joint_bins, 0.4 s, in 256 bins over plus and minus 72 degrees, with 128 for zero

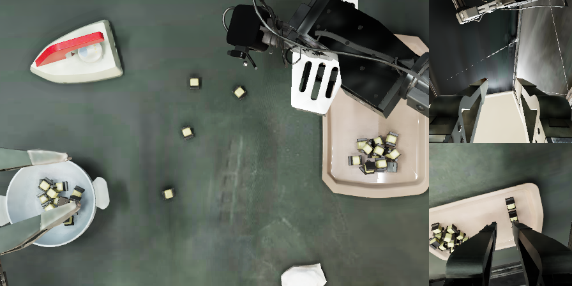R joints -38 28 -8 -10 79 -20, 302 -151 86, 2 -23 -97, 96 -26 8, 22. L joints 36 -29 58 31 -53 -26, 147 130 368, 19 -93 33, 98 20 1, 42. Camera 145 7 861, 7 0 -100, -1 -100 0

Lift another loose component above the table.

137 116 156 128 74 176 96 128 128 128 128 128 128 177
